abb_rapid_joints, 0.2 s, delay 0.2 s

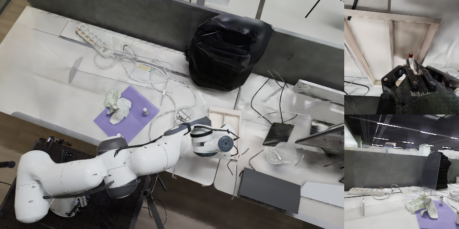R joints -63 69 13 -61 9 132 -78, 493 -617 19, 29 9 -95, -23 97 3, 21. Camera 172 -488 1243, 29 10 -95, 32 -95 0
MoveAbsJ [-63.3,68.6,12.9,-60.6,8.7,132.2,-78.1], vmax, fine, tool0;
g_MoveTo 21.4;

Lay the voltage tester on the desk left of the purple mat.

MoveAbsJ [-62.9,68.9,12.6,-61.4,8.9,134.8,-77.4], vmax, fine, tool0;
g_MoveTo 19.2;
